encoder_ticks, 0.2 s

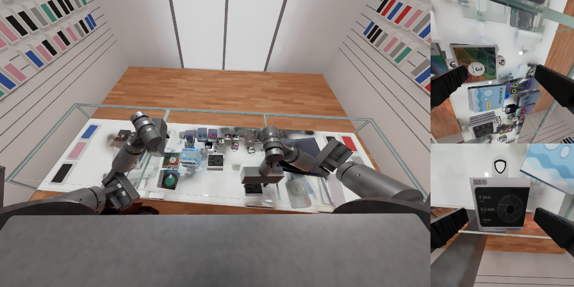R joints 141 -72 -145 -106 56 124 86, 305 -201 41, 0 0 -100, 0 -100 0, 96. L joints 54 89 -52 -102 -7 127 -143, 500 261 103, 26 0 -97, 97 0 26, 96. Torso joints 259. Base. Head 0 56. Camera 64 1 768, 56 -1 -83, -1 -100 0
3658,1224,395,844,2689,3454,3023,96,2661,3061,1455,885,1965,3493,416,96,259,0,0,2048,2048,2684

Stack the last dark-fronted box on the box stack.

3655,1226,391,847,2684,3445,3019,96,2661,3061,1455,885,1965,3493,416,95,259,0,0,2048,2048,2683
